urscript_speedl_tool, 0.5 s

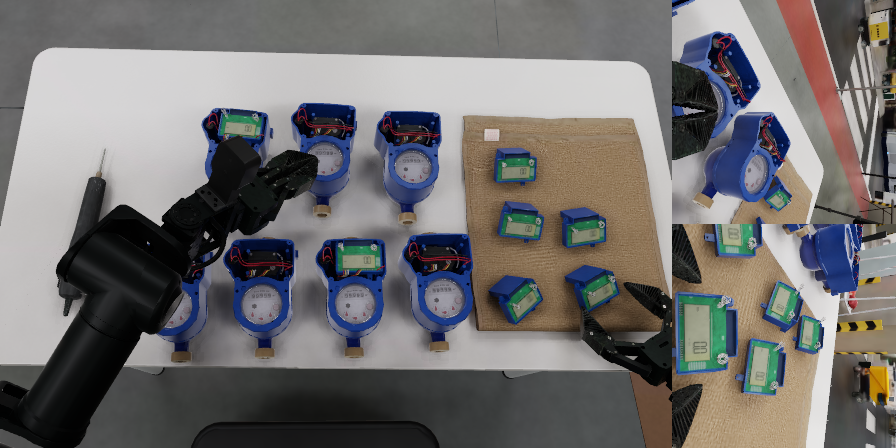R 460 926 207, -43 43 80, 89 4 46, 87. L -15 806 378, 64 45 62, 70 0 -71, 0. Camera 958, 3 94 33, 100 -3 0

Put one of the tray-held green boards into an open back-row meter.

speedl(in_tool([0.000, 0.000, 0.000, 0.00, 0.00, 0.00]), a=5) # right
rq_move(89) # right
speedl(in_tool([0.000, 0.000, 0.000, 0.00, 0.00, 0.00]), a=5) # left
rq_move(255) # left
